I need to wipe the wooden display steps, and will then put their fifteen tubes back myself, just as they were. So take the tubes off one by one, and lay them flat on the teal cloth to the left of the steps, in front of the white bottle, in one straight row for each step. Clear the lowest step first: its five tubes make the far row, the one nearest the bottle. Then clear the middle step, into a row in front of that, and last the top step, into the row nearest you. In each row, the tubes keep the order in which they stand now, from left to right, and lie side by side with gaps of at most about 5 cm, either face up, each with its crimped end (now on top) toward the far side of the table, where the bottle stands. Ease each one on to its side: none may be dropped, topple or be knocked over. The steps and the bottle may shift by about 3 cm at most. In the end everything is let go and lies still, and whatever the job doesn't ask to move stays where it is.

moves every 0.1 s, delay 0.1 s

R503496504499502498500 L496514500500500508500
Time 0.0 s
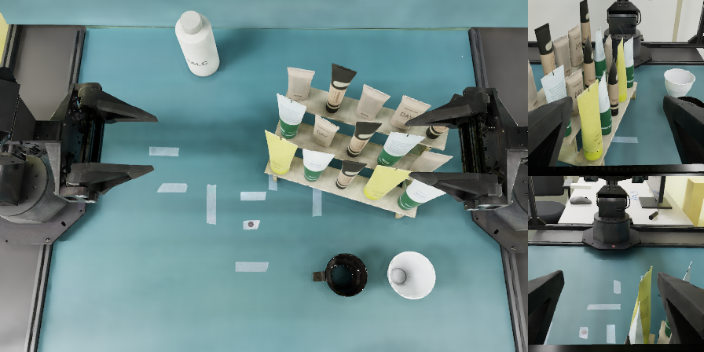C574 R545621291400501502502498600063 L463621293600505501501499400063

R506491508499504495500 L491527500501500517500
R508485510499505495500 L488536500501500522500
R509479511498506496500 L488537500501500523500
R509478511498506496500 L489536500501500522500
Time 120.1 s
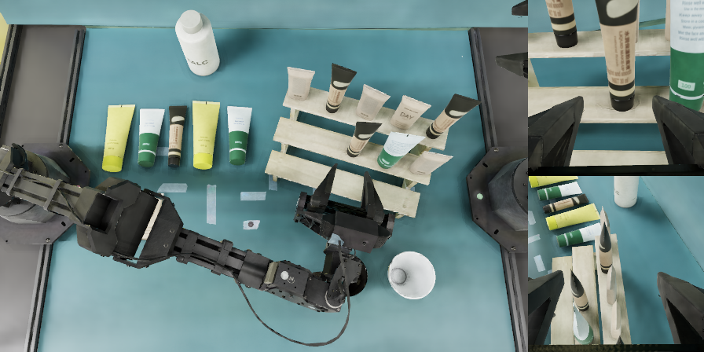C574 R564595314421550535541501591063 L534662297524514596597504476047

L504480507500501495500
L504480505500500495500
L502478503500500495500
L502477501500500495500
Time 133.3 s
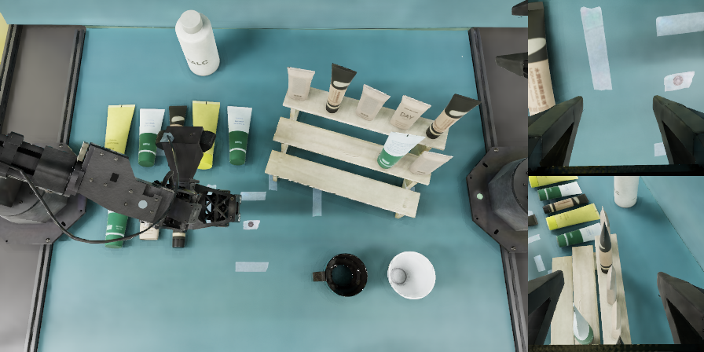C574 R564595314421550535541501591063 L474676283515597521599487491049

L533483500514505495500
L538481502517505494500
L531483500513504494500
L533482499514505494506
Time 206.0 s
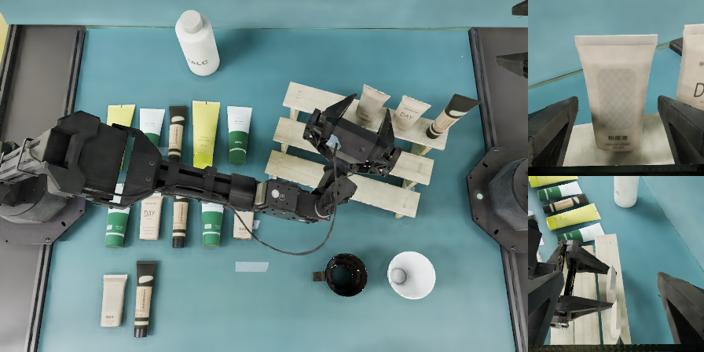C574 R564595314421550535541501591063 L543655323547513587588500453055

hold
L500499500501500500469
L500500500501499500469
L500500500500499500481
L500499500500500500489
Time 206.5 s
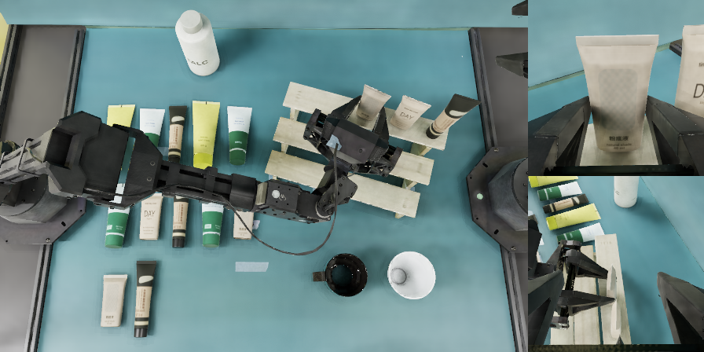C574 R564595314421550535541501591063 L543655323547513588588500453034

L499500500500500500490
L499500500500500500490
hold
L498488497
L497476494
L497476494
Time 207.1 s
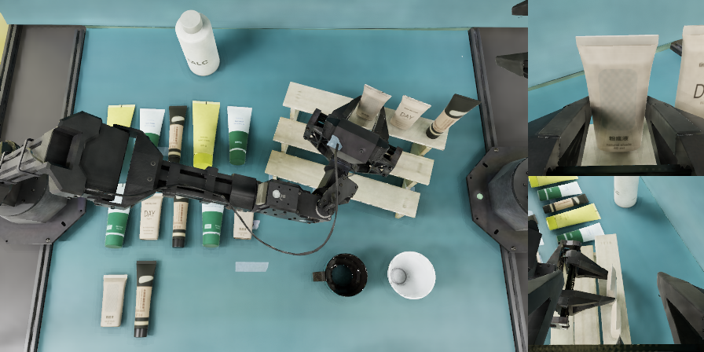C574 R564595314421550535541501591063 L543654324546513588588502453034

L498480495
L499487496
L500489495
L500489495
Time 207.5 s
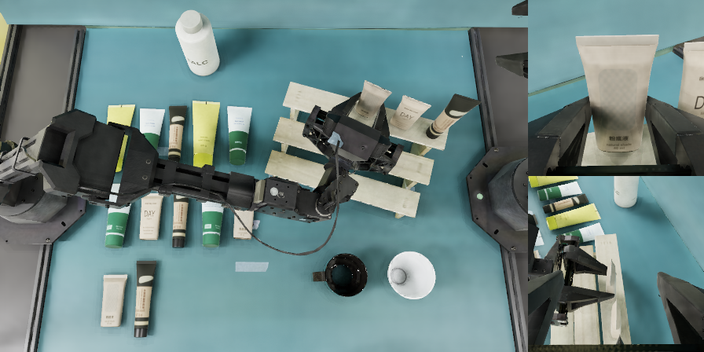C574 R564595314421550535541501591063 L543652323546513588589502454034

L499489495
L500491496
L500494498
hold
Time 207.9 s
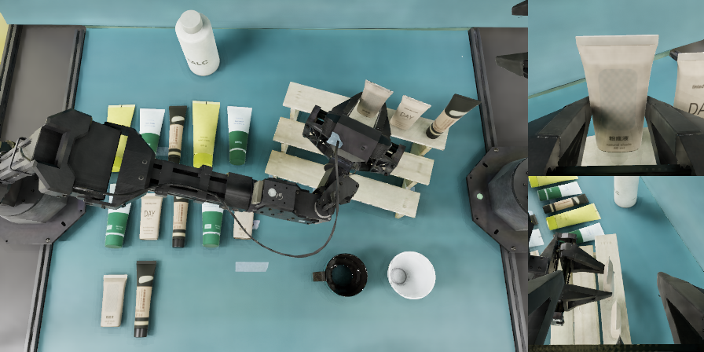C574 R564595314421550535541501591063 L543650322546513588588500453034

hold
hold
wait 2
L490501489496499501490
L480502477492498502490
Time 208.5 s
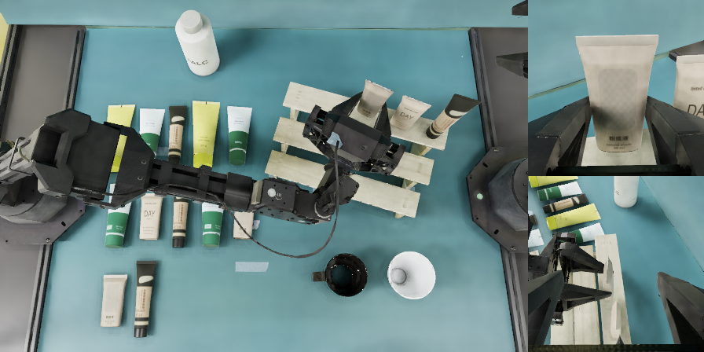C574 R564595314421550535541501591063 L542649322546513588589500453033

L482502476492499502490
L480506472490498503490
L475511474487497504490
L474511475487497504490
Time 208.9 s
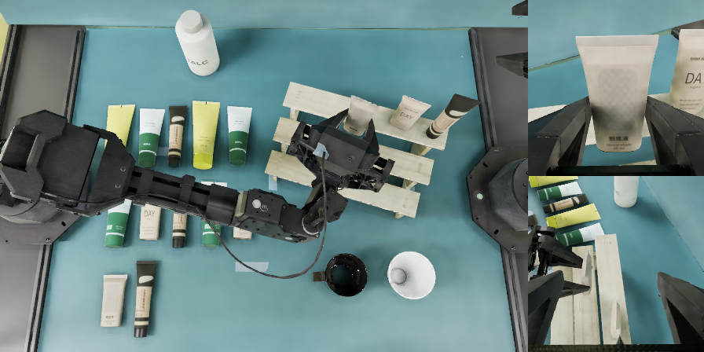C574 R564595314421550535541501591063 L534650313543526586590496457033

L473511474487497504490
L471514472486496504490
L472515474486496504490
L472516473486497504490
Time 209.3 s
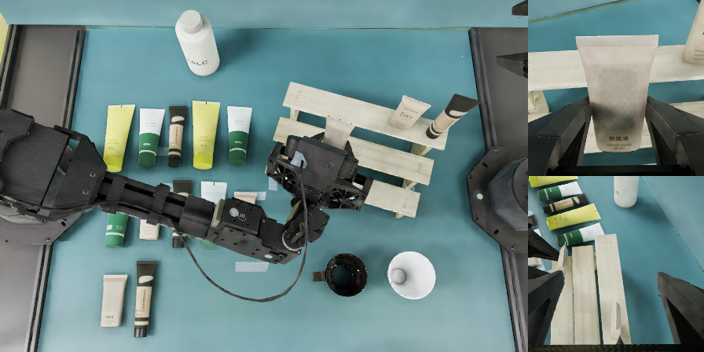C574 R564595314421550535541501591063 L526652305539540583592494460033

L471516473486496504490
L472516475487496504490
L471517474486496505490
L470518474485496505490
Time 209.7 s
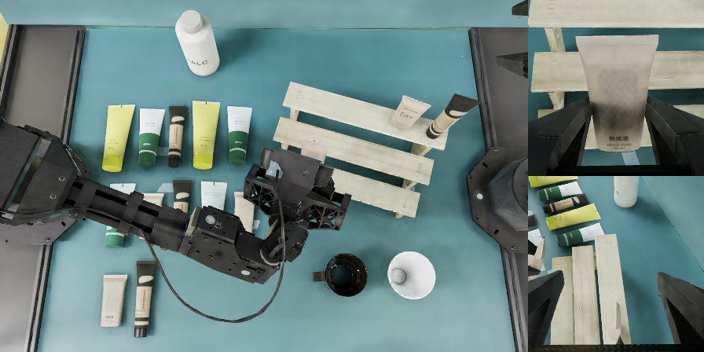C574 R564595314421550535541501591063 L515656295533557575594491466033

L471517475486496504490
L471518474486497504490
L470519473486497505490
L472519475487497505490
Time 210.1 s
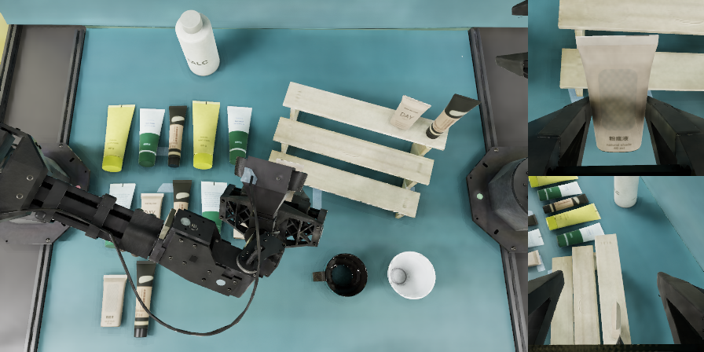C574 R564595314421550535541501591063 L506659287528569566595489471033

L471520474487496505490
L470521473486496505490
L472520474487497505490
L472520474486496505490
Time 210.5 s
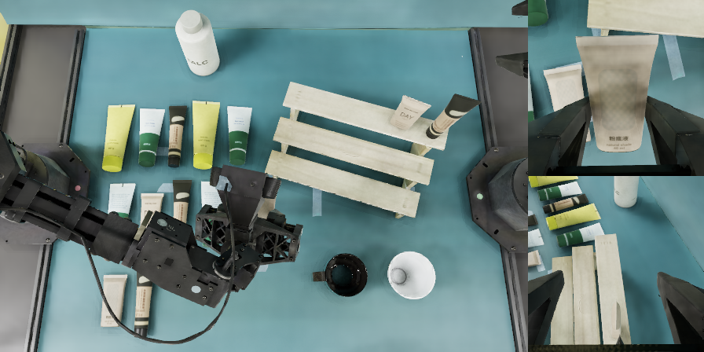C574 R564595314421550535541501591063 L496663278523581554597489477033

L470522473486496505490
L471522475487496505490
L470522474486496505490
L469523474486496505490
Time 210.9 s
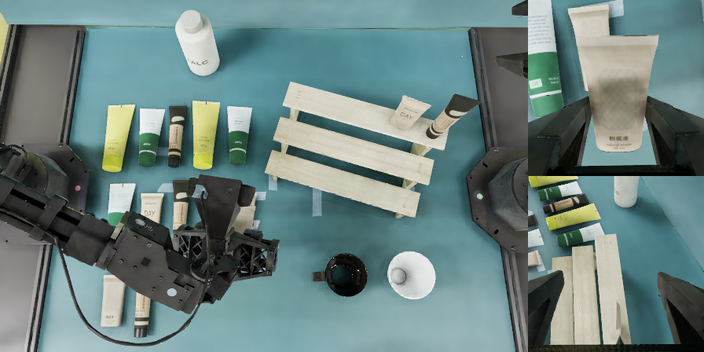C574 R564595314421550535541501591063 L487667269518590540598489483033

L471523475487496505490
L470524474486497506490
L469525474486496506490
L470524475487496506490
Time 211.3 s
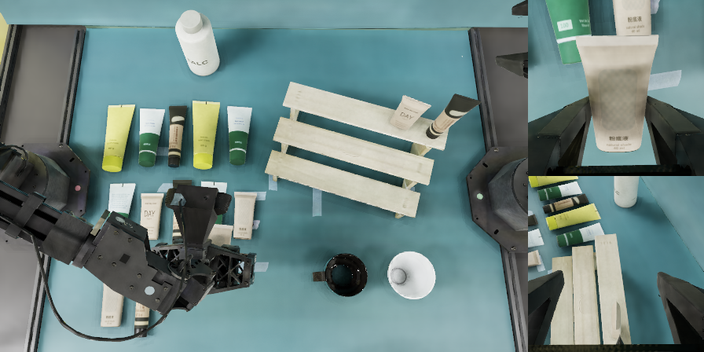C574 R564595314421550535541501591063 L476673260512597522599490489033

L470524475486496506490
L469526474486495506490
L470526476487495506490
L469528476487496506490
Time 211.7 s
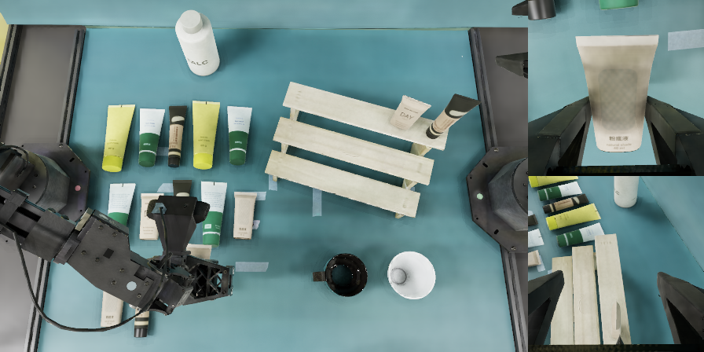C574 R564595314421550535541501591063 L468677252508599508599492493033

L471528477487496507490
L474527480488496506490
L480523486492497505490
L485523490495497505490
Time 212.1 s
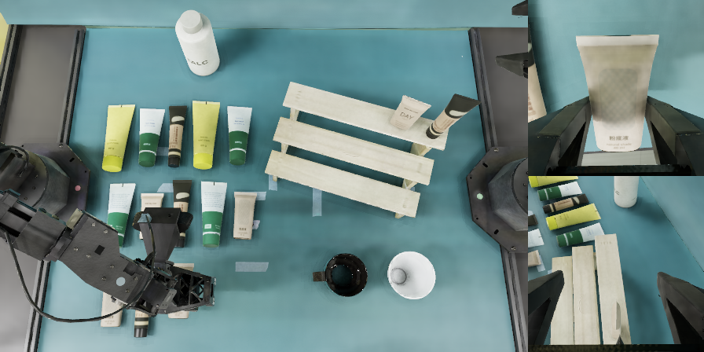C574 R564595314421550535541501591063 L459683245504600492600495498033

L488524494496498504490
L489525495497498504490
L490526497499498505490
L490525498500498505490
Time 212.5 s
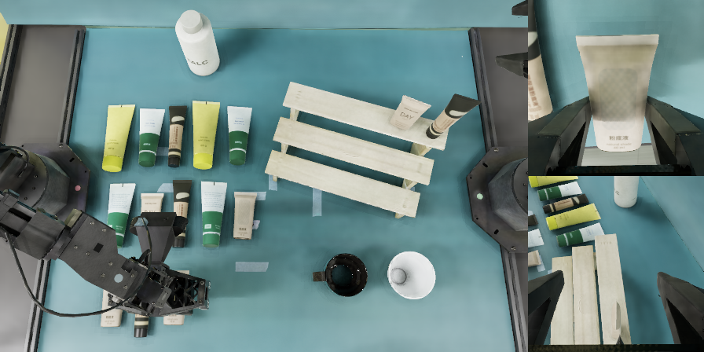C574 R564595314421550535541501591063 L457686242505599486600495499033

L490524499500499505490
L490522499500499505490
L490522499500499505490
L490522499500498505490
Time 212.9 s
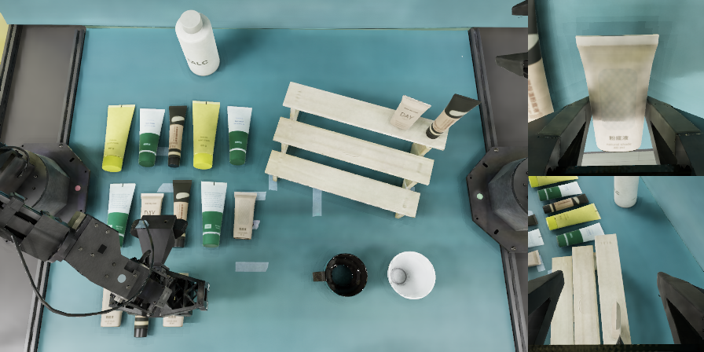C574 R564595314421550535541501591063 L456689241504599484600496500033

L492519500500498505490
L492517501501499505490
L492516502501499504490
L493515502502499504490
